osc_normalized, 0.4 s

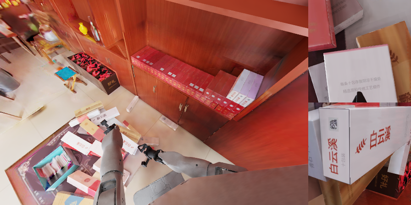R 419 17 144, 66 53 -52, 45 28 85, 89. L 658 191 195, 47 19 -86, 39 -92 1, 0. Base. Head -26 55. Camera 180 28 1135, 51 -25 -82, -44 -90 0

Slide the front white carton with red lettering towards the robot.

[0.007, 0.038, -0.064, -0.057, -0.012, 0.042, -0.99, 0.044, 0.050, -0.041, 0.020, 0.024, 0.025, 1.00, 0.000, 0.000, 0.000, 0.000, 0.000]
